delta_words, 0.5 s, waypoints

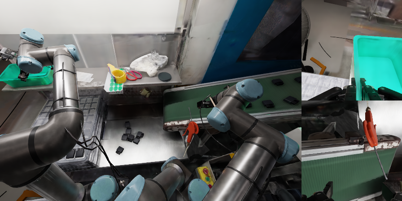R 338 527 441, 2 88 48, -100 0 4, 88. L -711 450 564, -65 76 -1, -19 -16 97, 11. Camera 949, 2 74 68, 100 -3 0

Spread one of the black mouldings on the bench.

L right 4 up 2 tipaway 0 open 33
